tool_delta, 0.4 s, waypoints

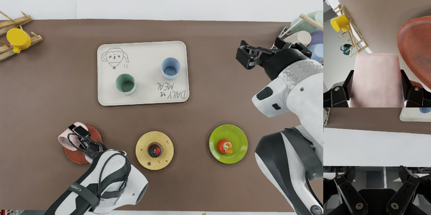R 251 505 232, -8 67 74, -100 -2 -9, 87. L -318 777 2, -77 35 53, -6 79 -61, 69. Camera 862, 1 99 12, 100 -1 0

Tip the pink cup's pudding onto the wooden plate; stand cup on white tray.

R500500500501499500501 L513487508504504488460
